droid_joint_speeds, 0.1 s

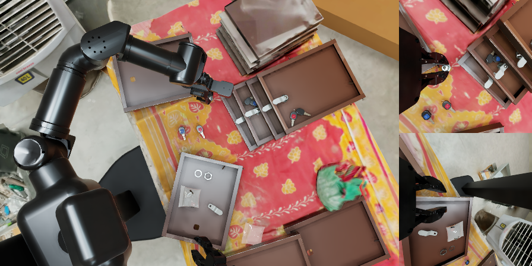R joints -35 -93 72 -118 4 -35 50, 167 -266 52, -27 48 -83, 68 71 19, 44. L joints 87 137 70 -87 83 54 -6, 503 212 25, 16 -19 -97, -74 -67 1, 19. Camera 340 6 1229, 5 8 -100, 86 -51 0

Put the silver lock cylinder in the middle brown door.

[0.00, 0.00, 0.00, 0.00, 0.00, 0.00, 0.00, 0.57, -0.09, -0.07, 0.06, -0.24, 0.21, 0.16, 0.19, 1.00]
